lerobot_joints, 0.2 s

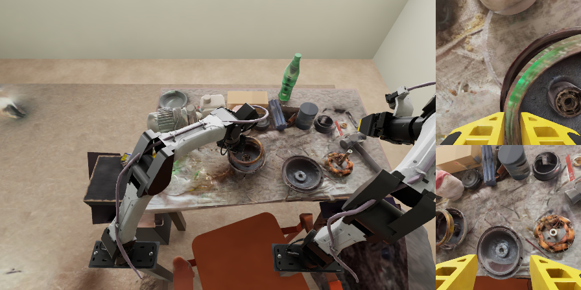R joints -44 91 100 -82 -37 -31, 299 -439 290, 59 27 -76, -1 -94 -35, 41. L joints -47 130 111 -55 -12 -25, 375 -56 85, 36 -6 -93, -33 -94 -7, 11. Camera -128 -23 835, 56 2 -83, 2 -100 -1
{"right_j1.pos": -44.3, "right_j2.pos": 91.3, "right_j3.pos": 100.2, "right_j4.pos": -82.3, "right_j5.pos": -37.2, "right_j6.pos": -31.2, "right_grip.pos": 44, "left_j1.pos": -47.0, "left_j2.pos": 129.5, "left_j3.pos": 111.3, "left_j4.pos": -54.8, "left_j5.pos": -12.4, "left_j6.pos": -24.9, "left_grip.pos": 12}

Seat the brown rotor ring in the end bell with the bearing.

{"right_j1.pos": -44.3, "right_j2.pos": 91.3, "right_j3.pos": 100.3, "right_j4.pos": -82.3, "right_j5.pos": -37.2, "right_j6.pos": -31.2, "right_grip.pos": 44, "left_j1.pos": -47.4, "left_j2.pos": 128.6, "left_j3.pos": 111.7, "left_j4.pos": -54.8, "left_j5.pos": -12.6, "left_j6.pos": -25.7, "left_grip.pos": 0}
